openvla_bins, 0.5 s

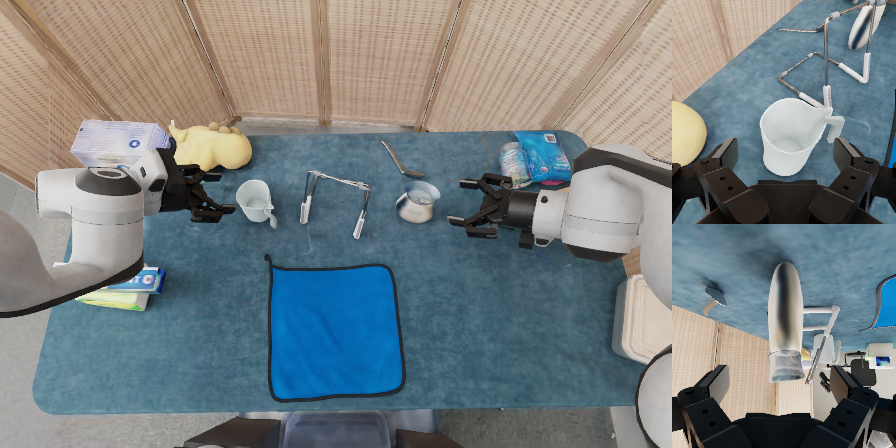R 265 -49 790, -81 -17 56, -40 85 -33, 85. L -249 -71 812, 68 -7 73, 49 79 -38, 85. Camera 866, -2 -36 -93

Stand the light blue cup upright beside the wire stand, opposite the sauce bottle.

128 128 128 128 128 128 255 128 128 128 128 128 128 255
